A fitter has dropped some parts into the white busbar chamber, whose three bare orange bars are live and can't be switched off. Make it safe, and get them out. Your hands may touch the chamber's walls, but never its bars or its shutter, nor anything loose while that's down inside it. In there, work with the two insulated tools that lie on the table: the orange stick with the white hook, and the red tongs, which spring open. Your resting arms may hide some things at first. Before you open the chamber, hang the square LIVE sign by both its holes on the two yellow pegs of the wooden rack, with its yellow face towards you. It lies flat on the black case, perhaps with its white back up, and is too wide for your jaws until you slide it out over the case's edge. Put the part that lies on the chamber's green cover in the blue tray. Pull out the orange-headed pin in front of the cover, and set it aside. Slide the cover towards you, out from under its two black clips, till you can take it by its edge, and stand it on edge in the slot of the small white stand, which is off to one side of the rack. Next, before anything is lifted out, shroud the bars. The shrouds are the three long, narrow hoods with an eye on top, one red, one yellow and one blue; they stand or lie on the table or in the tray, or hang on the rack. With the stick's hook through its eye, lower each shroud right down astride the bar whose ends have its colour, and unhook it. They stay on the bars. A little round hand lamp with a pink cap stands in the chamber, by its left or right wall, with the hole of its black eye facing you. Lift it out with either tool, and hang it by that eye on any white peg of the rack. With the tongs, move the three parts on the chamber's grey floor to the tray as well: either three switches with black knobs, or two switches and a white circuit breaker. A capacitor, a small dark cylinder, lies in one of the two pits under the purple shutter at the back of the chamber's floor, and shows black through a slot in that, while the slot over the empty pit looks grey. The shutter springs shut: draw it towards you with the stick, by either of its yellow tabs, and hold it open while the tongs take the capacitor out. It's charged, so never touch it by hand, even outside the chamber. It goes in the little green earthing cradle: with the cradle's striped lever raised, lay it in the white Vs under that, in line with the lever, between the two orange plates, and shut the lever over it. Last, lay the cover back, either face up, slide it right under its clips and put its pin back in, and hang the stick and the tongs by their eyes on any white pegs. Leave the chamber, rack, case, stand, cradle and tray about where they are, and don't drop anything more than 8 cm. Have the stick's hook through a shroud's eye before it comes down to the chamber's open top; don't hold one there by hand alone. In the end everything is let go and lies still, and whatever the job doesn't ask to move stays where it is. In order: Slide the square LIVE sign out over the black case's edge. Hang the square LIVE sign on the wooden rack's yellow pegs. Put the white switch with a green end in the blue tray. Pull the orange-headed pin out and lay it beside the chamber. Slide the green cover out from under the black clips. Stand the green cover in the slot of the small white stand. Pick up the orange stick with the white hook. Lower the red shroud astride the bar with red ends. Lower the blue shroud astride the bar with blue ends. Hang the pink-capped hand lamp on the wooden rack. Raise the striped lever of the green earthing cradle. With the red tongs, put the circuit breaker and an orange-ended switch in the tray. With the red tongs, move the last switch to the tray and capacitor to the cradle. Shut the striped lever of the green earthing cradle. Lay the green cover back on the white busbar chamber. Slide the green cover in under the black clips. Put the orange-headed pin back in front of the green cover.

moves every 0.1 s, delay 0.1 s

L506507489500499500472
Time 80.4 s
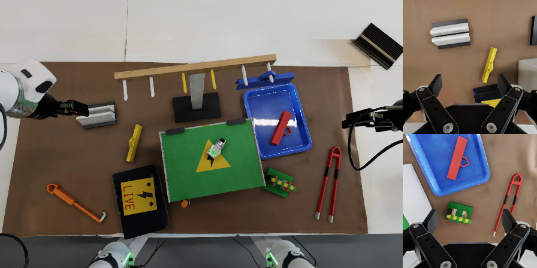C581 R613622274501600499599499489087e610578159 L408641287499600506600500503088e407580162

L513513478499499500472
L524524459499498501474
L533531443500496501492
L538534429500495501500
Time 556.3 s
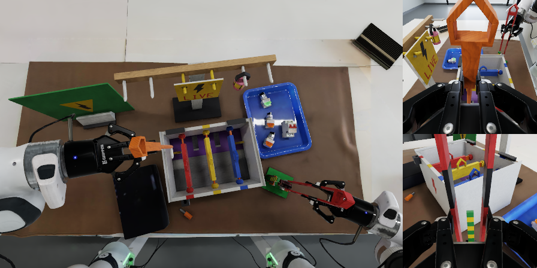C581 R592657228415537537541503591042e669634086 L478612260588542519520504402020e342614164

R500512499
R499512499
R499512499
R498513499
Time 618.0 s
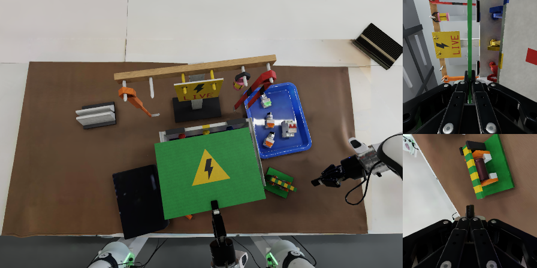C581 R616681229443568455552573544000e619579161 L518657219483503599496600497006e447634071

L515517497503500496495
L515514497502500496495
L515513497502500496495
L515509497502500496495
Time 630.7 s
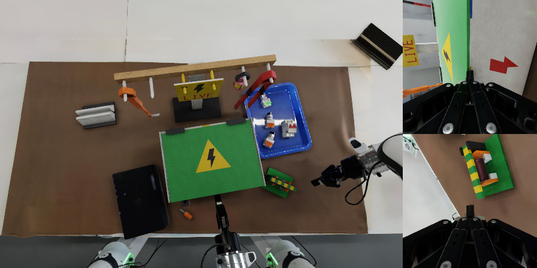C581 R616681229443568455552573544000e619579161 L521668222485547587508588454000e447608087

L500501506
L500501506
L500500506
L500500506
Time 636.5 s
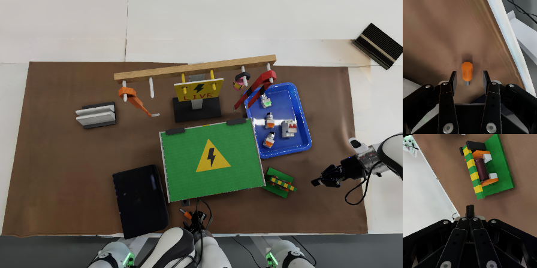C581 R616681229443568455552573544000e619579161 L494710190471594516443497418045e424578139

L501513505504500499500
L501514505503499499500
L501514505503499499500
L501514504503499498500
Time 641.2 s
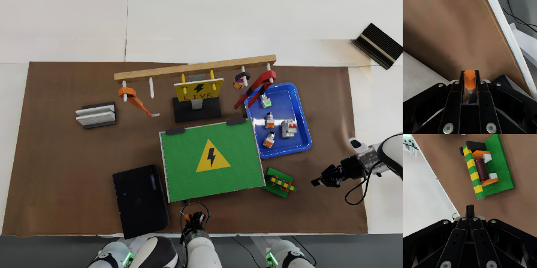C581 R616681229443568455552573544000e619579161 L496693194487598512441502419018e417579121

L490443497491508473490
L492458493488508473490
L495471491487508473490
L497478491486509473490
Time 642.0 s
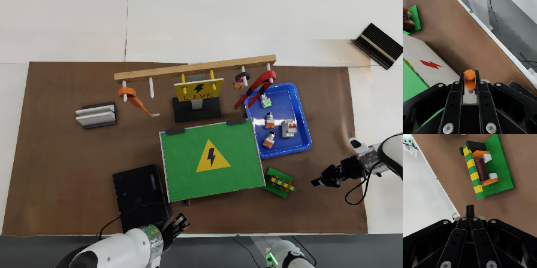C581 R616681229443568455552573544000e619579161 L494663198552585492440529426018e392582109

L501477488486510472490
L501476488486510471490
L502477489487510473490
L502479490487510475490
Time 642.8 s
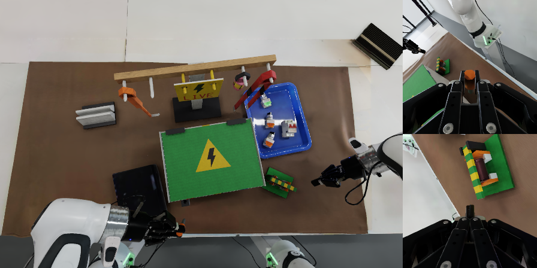C581 R616681229443568455552573544000e619579161 L492649198584546472450546427018e382582116

L505512512494505498490
L506511513495504500490
L507508509495504500490
L508505505496504500490
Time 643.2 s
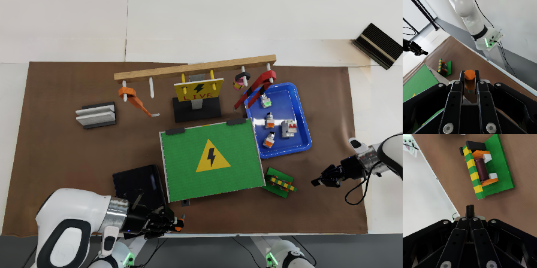C581 R616681229443568455552573544000e619579161 L492652201585544471450546427018e384581120

L507504502496504500490
L507503500496504501490
L506503499496504501490
L506504499496504501490
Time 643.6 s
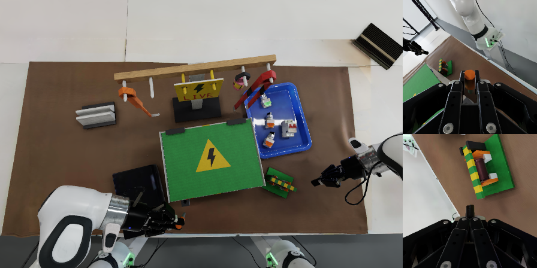C581 R616681229443568455552573544000e619579161 L492652202585544470450546427018e385580122

L505505501496503501490
L504506502497502501490
L502504502
L501502501
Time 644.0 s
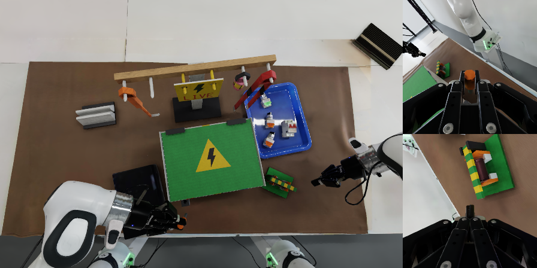C581 R616681229443568455552573544000e619579161 L493653202584543466448544427018e387579125

hold
L498498498
L498498498
L498498497
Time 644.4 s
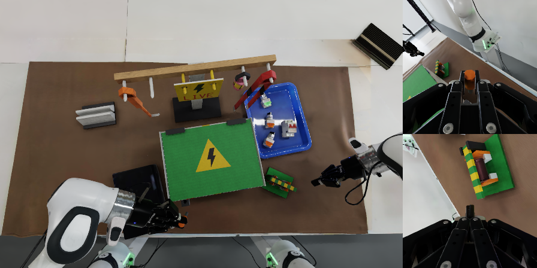C581 R616681229443568455552573544000e619579161 L494653202583543466447543427018e388579126

L498498497
L498498497
L498498497
L498498497
L498499497
L498500497
L498501498
L499501499
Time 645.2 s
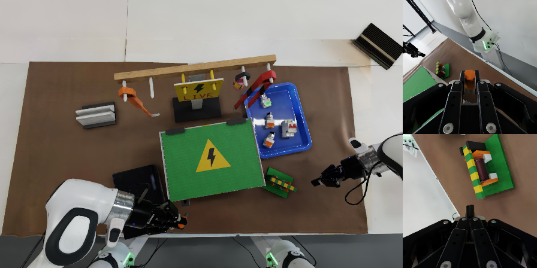C581 R616681229443568455552573544000e619579161 L494653202584543466447544427018e387579126

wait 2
L500501502
L500501502
L500501507496499504490
L501501512492499507490
L502501519487500510490
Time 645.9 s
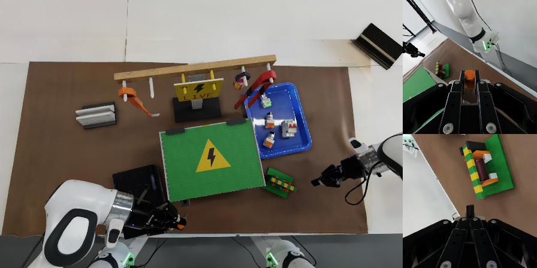C581 R616681229443568455552573544000e619579161 L493652202584543466448543426018e387579126

L503502525483501513490
L503505530481502516490
L504509533480503518490
L505511532482503517490
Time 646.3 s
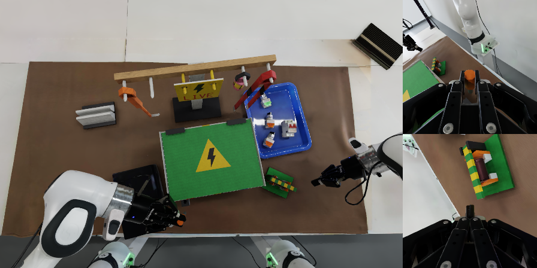C581 R616681229443568455552573544000e619579161 L493650206581543461447528420018e391578130

L505512529484503516490
L504514522488503513490
L502514516491503511490
L501515511493503509490
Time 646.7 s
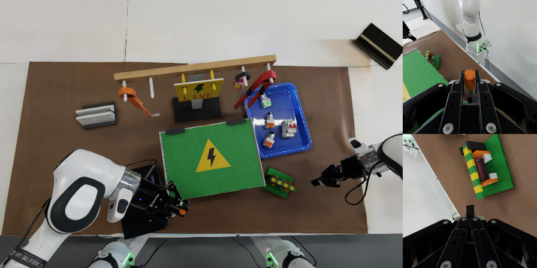C581 R616681229443568455552573544000e619579161 L495651213576545454445510417018e399576140

L500514508494503508490
L499514506495503507490
L499514506495503507490
L499512505496503507490
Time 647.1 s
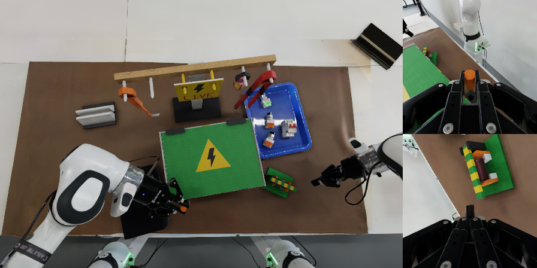C581 R616681229443568455552573544000e619579161 L495653213575546453444506417018e401576143

L499511505497503507490
L499509505497503506490
L500509505497503506490
L500509505497503505490
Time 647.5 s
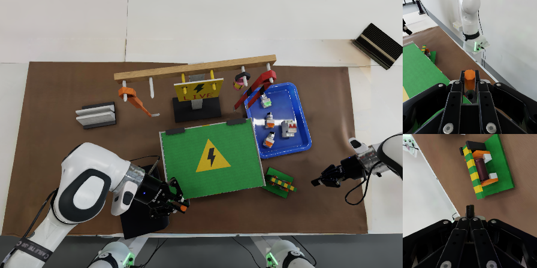C581 R616681229443568455552573544000e619579161 L495653213575546452444505417018e402576144

L500509505498503505490
L500508505498502504490
L501506504499502503490
L501503502
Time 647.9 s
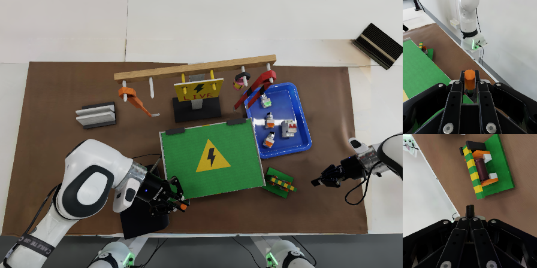C581 R616681229443568455552573544000e619579161 L495655215572548449442501418018e404576146

hold
L500498499
L499498497
L499498497
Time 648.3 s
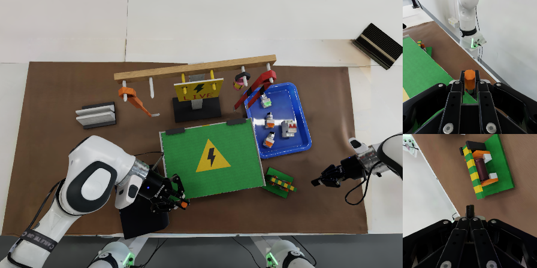C581 R616681229443568455552573544000e619579161 L495656215571548449441500419018e405576148

L499498497
L499498497
L499498497
L499498497
L499498497
L499499497
L499499497
L499500497
L500501498
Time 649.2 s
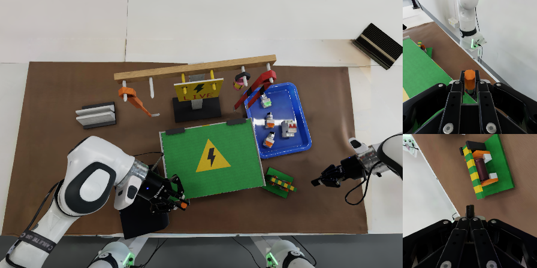C581 R616681229443568455552573544000e619579161 L495655215571548449441500419018e405576147

hold
hold
L501501502
L501501502
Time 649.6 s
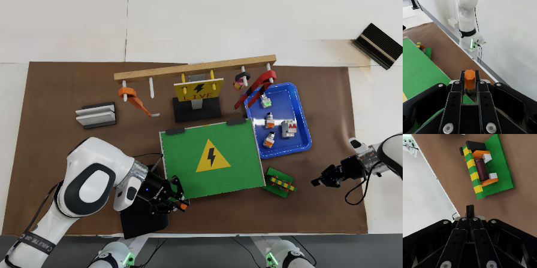C581 R616681229443568455552573544000e619579161 L494655214571548449441500419018e404576147

L501501502
L501502502
L501503502
L501504502
L501504501
L501505501
L501505501
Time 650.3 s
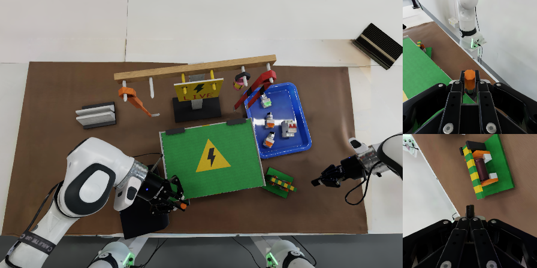C581 R616681229443568455552573544000e619579161 L494656214571548449442500419018e404576147

L501506501
L501506501
L502506501
L502506501
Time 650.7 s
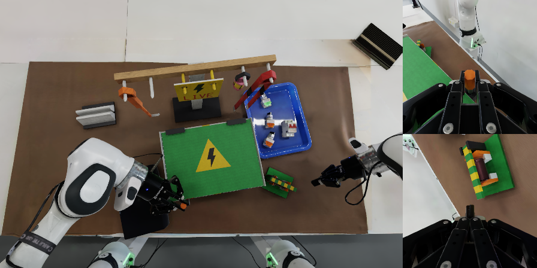C581 R616681229443568455552573544000e619579161 L494657214571548449442500419018e404576147

L502508502
L502509502
L502510502
L502512502
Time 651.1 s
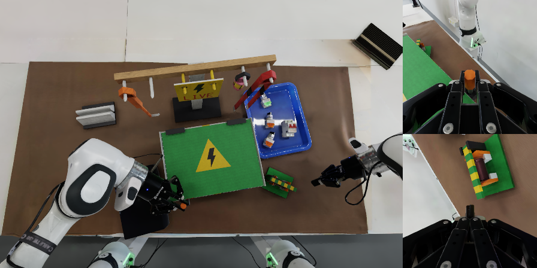C581 R616681229443568455552573544000e619579161 L494657214571548449442500418018e404576147

L502514502
L502516502
L501518502
L501520502
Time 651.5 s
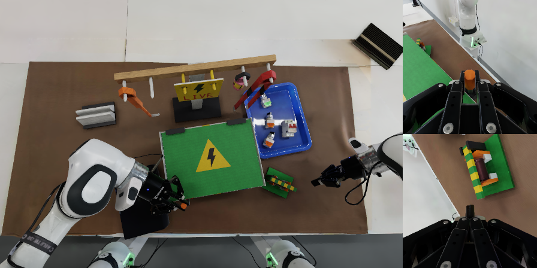C581 R616681229443568455552573544000e619579161 L494658214571549450442500418018e404576147

L501522502
L501524502
L501523502
L501520502
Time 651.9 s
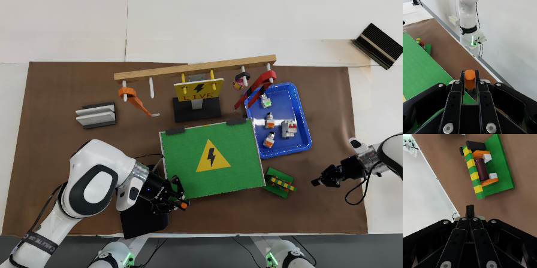C581 R616681229443568455552573544000e619579161 L494660214571549450443499418018e405576147

L502513502
L502510502
L502508502
L502508502
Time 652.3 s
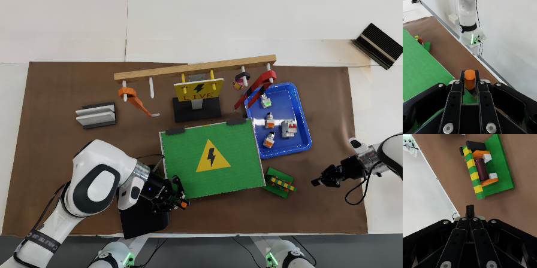C581 R616681229443568455552573544000e619579161 L494662214571550450442499418018e406576148

L502507502
L502507502
L502507502
R500500500500500500540 L501505502500500499490
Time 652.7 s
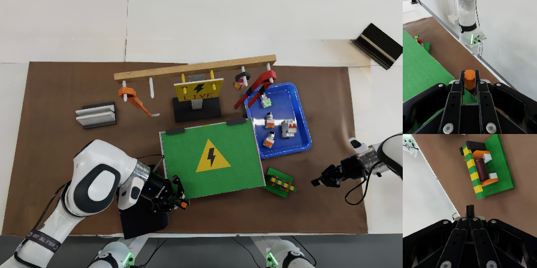C581 R616681229443568455552573544000e619579161 L494662214571549450442500419018e406576148

R500500500500500500540 L501503502
R500500500500500500540 L501502501500500500490
R500500500500500500540 L501500501
R500500500500500500540 L501500501500499500527
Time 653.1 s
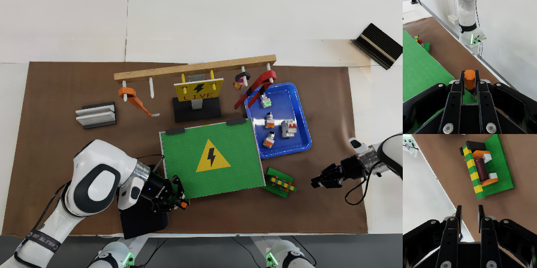C581 R616681229443568455552573544030e619579161 L494662214571549450442500419018e406576148

R500500500500500500540 L501500501500499500527
R500500500500500500531 L501500501500499500527
R500500500500500500518 L501500501500499500516
R500500500500500500506 L501499502
